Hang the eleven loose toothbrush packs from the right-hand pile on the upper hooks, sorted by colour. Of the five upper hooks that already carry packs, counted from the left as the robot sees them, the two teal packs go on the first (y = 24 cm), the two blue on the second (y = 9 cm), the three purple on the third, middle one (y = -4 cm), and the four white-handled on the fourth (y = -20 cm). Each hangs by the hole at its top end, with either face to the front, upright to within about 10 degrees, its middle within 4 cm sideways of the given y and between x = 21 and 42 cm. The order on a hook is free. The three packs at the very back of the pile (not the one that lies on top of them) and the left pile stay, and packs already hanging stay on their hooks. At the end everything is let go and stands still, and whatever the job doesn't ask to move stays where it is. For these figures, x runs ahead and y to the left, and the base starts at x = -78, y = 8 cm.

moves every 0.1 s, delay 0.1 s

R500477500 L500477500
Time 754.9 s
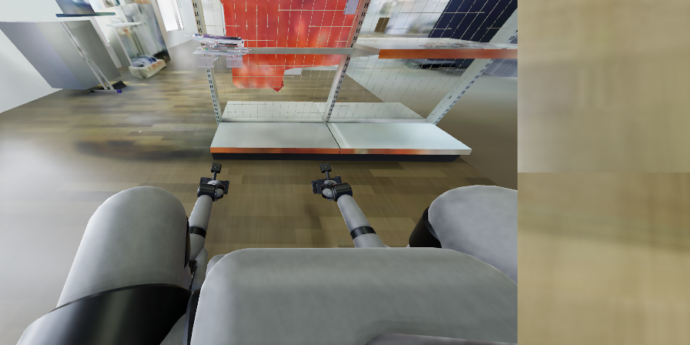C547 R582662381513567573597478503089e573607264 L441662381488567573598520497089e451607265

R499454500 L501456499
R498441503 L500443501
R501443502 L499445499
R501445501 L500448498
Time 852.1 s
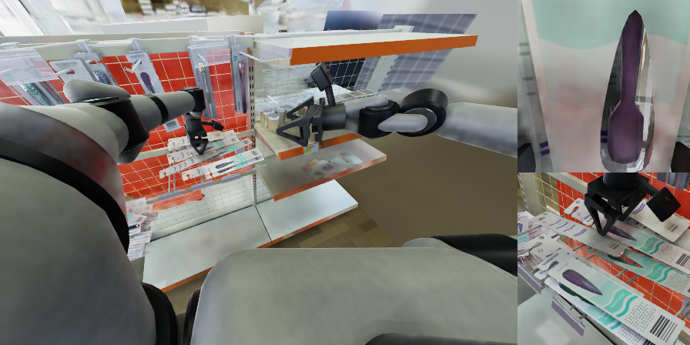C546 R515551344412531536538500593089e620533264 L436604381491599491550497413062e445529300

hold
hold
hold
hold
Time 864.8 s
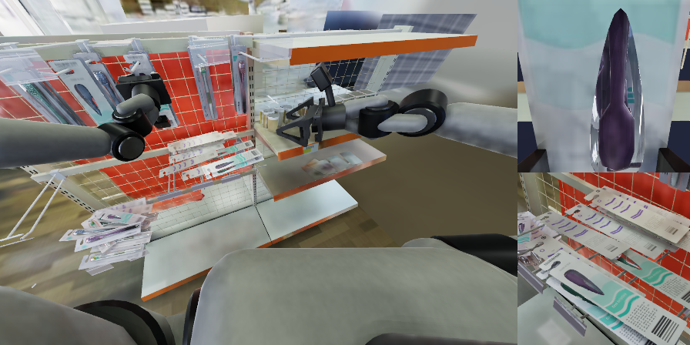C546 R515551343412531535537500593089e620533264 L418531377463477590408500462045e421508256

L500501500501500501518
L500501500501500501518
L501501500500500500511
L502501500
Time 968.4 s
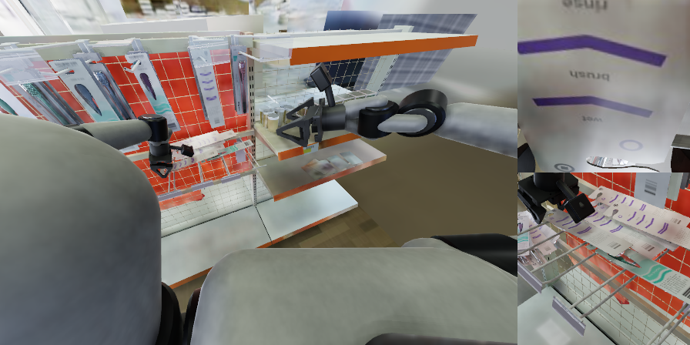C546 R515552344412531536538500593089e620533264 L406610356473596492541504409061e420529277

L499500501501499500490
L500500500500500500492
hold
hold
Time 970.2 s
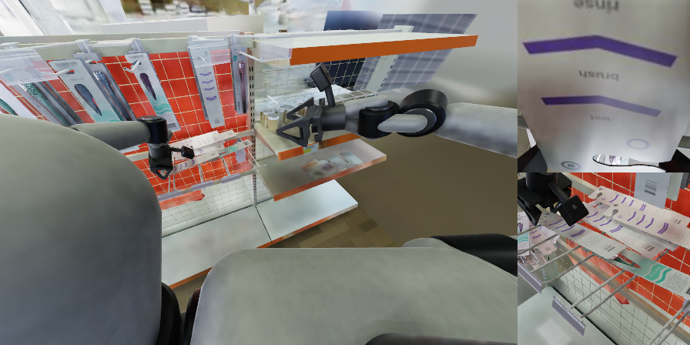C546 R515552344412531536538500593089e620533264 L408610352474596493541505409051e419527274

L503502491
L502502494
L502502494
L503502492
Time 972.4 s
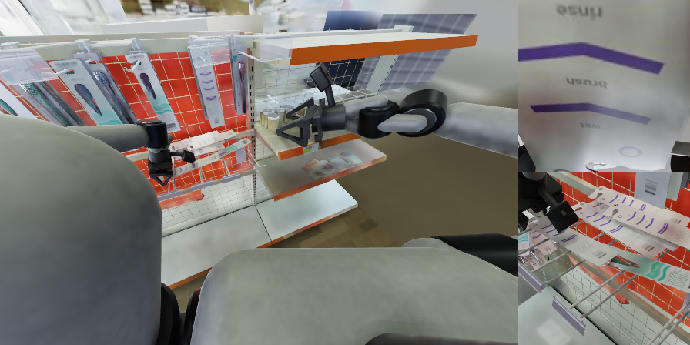C546 R515552344412531536538500593089e620533264 L410610347474596493541505409062e417525271

L500499502
L500496501
L502492501
L509486504501500498500
L515480506501501496500
L520482509503501489500
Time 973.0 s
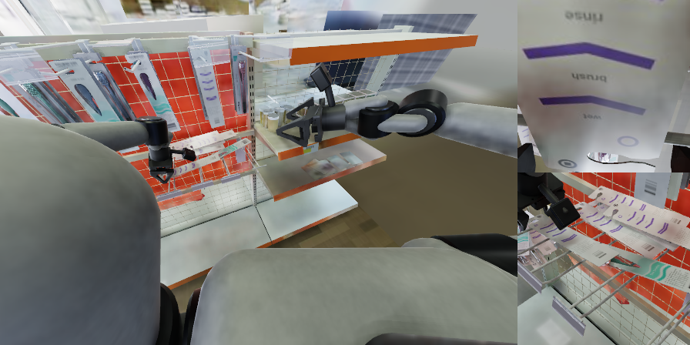C546 R515552344412531536538500593089e620533264 L412607347475597493541504409062e417524271

L523485513505501483500
L522492511505501483500
L519501507503501486500
L518502506502501489500
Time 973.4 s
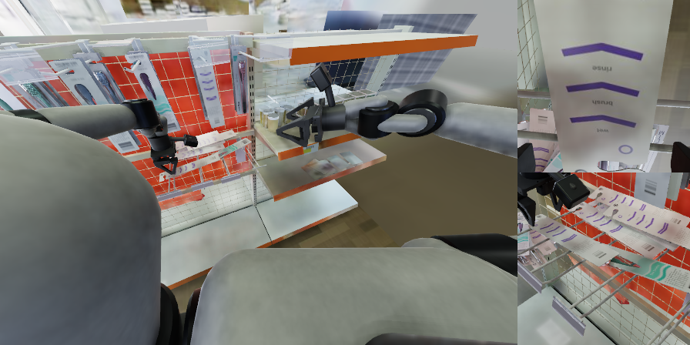C546 R515552344412531536538500593089e620533264 L421601352496600499542501409062e417522269

L510500505502501493500
L508500506502501495500
L507501505501500495500
L508502505501500494500
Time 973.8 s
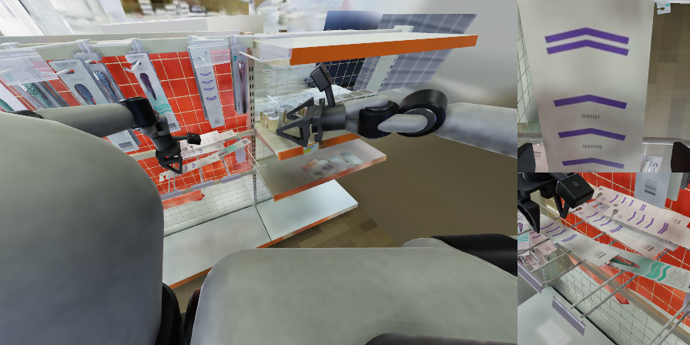C546 R515552344412531536538500593089e620533264 L426602353506600500541498409062e416523269

L507501506501501495500
L508501506501501495500
L508501506501501495500
L509501505501501495500
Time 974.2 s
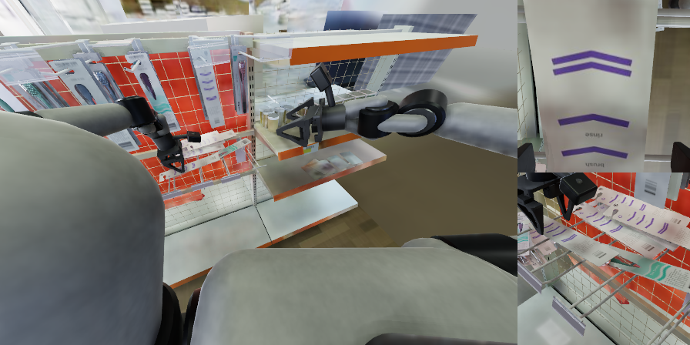C546 R515552344412531536538500593089e620533264 L428602355512599501541496409062e416524270

L506501504501500497500
L503501503
L501500503
L501500503
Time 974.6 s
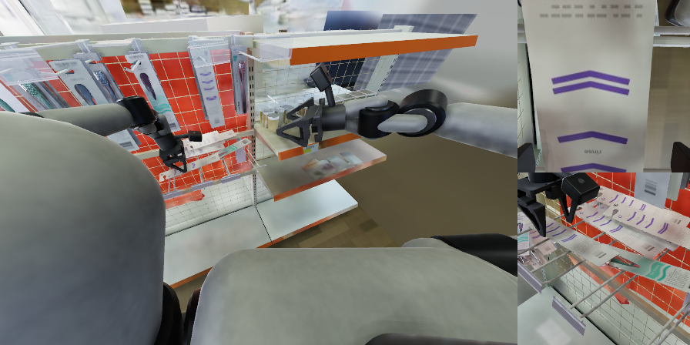C546 R515552344412531536538500593089e620533264 L430602355515599501541495409062e416524270

L501500503
L501500502
L501501501
L501500501
hold
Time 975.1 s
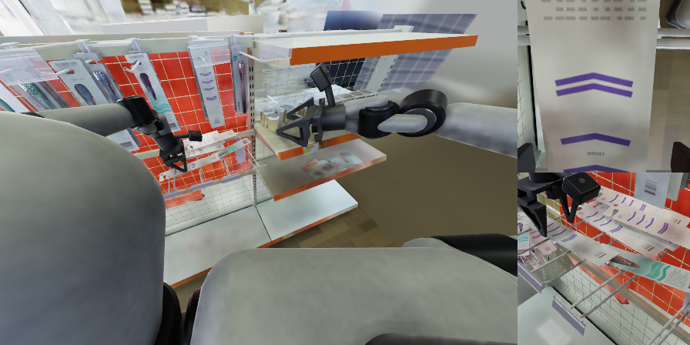C546 R515552344412531536538500593089e620533264 L430602355516599502541495409062e416525270

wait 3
L501503503
L501506505501500499500
L502508503
L501509500
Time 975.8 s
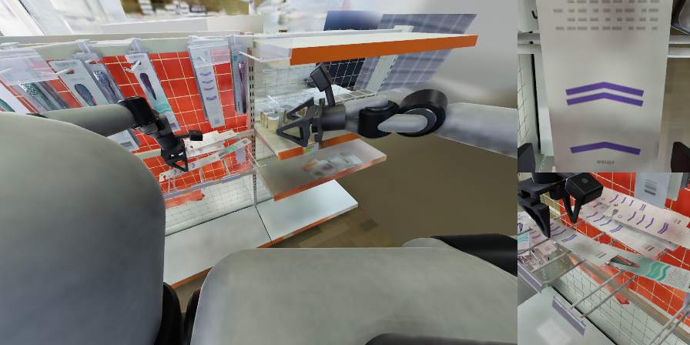C546 R515552344412531536538500593089e620533264 L430603357517599503541496409062e416526271

L501509499
L501507499
L501508499
L501509499
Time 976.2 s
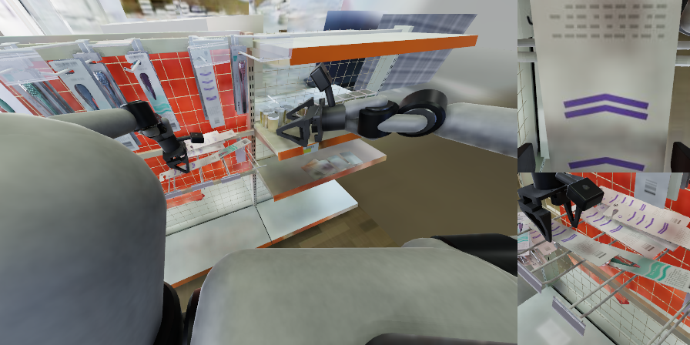C546 R515552344412531536538500593089e620533264 L431605357517599503541496409062e416527271

L501507499
L500504499
L499502499
L499502498
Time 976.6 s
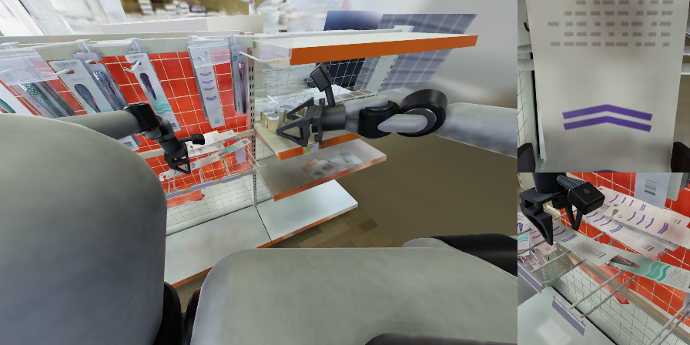C546 R515552344412531536538500593089e620533264 L431607357517598503541496409062e416528272

L499502498
L499502499
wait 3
L500501499500500500495
L500501499500500500495
L500501500500500500490
L501501500500500500492
hold
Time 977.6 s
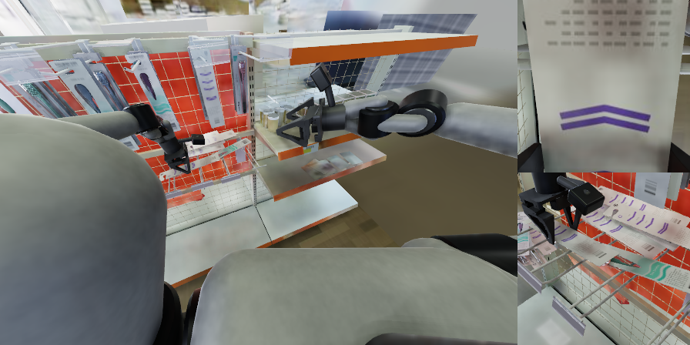C546 R515552344412531536538500593089e620533264 L431607357517598503541496409052e416528272

hold
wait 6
R500498497501498504500 L499492500500500500495
R500495494503497508500 L499484500500500500495
R500494492503497510500 L501481495503504504494
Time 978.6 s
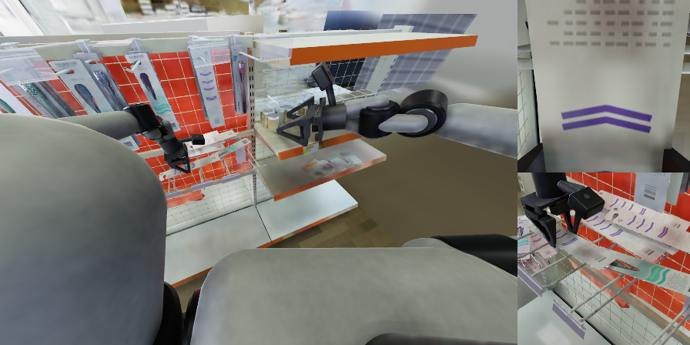C546 R515550344411528536537500593089e620534263 L431607357517599504541496409049e416527271

R499497490502496510500 L503481491507508507495
R499496490503496510500 L505487489509510511495
R500497490503496510500 L503490489510510513505
R500497489503496510500 L508488492510511513500
